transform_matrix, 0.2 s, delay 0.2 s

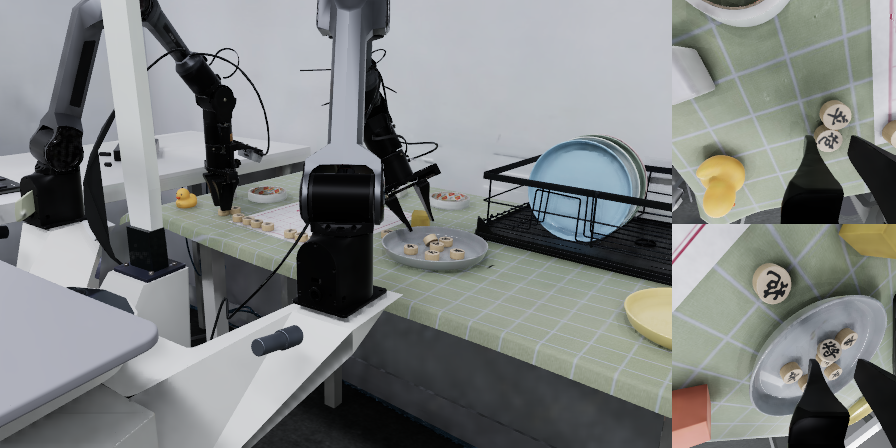R 360 -220 54, 7 -46 -88, 63 -67 40, 38. L 314 222 28, 0 0 -100, -42 -91 0, 33. Camera -567 -676 372, 79 54 -30, 57 -82 0
right matrix: 0.777 0.626 0.066 0.360 0.580 -0.670 -0.463 -0.220 -0.246 0.398 -0.884 0.054; gripper: 0.038
left matrix: 0.908 -0.419 -0.004 0.314 -0.419 -0.908 0.003 0.222 -0.005 -0.001 -1.000 0.028; gripper: 0.033

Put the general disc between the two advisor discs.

right matrix: 0.752 0.648 0.120 0.369 0.634 -0.662 -0.400 -0.225 -0.180 0.377 -0.909 0.048
left matrix: 0.908 -0.419 -0.003 0.314 -0.419 -0.908 0.003 0.222 -0.004 -0.001 -1.000 0.028; gripper: 0.032
